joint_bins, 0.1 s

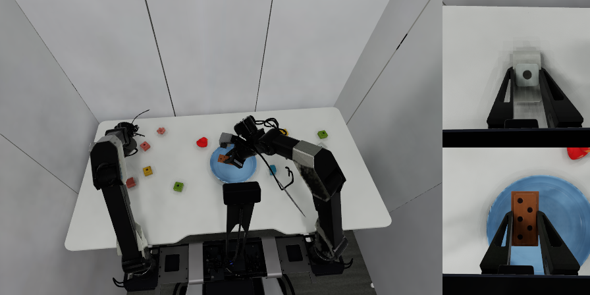R joints 38 116 -92 31 20 -27, 325 -1 102, 21 60 -77, 95 -32 0, 31. L joints 8 129 -92 44 44 -79, 384 502 19, 0 71 -71, 100 1 1, 31. Camera -151 44 878, 56 -3 -83, -7 -100 -1

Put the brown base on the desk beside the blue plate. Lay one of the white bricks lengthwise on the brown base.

133 135 117 133 130 125 46 128 128 128 128 128 128 47
